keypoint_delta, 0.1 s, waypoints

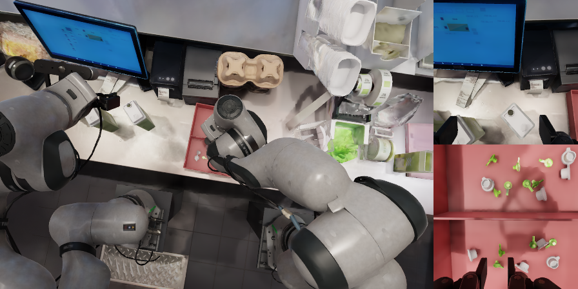R 37 1029 175, 0 100 1, -98 0 19, 26. L -321 709 218, 5 89 46, 99 3 -16, 89. Camera 1104, 0 99 11, 100 0 0

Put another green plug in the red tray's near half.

R497505509494500500503499496
